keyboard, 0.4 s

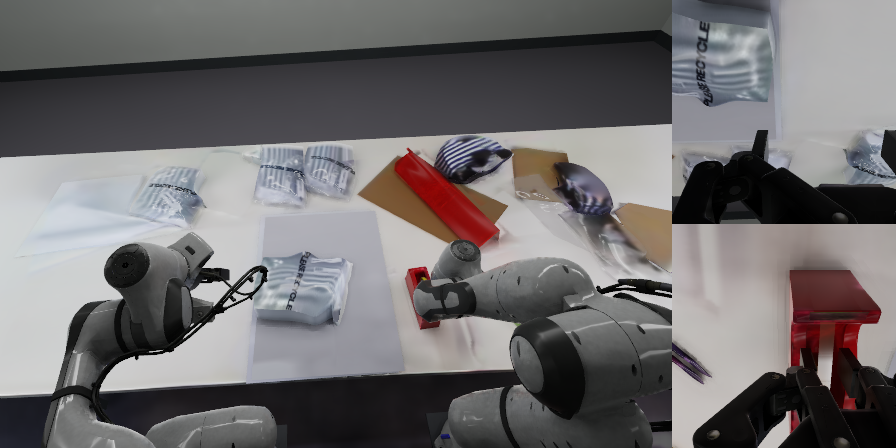R 280 1018 513, -2 99 13, -99 -1 -13, 26. L -355 739 441, -6 89 46, -100 -3 -6, 89. Camera 1123, -2 77 64, 100 3 0

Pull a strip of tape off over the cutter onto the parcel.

R> f1
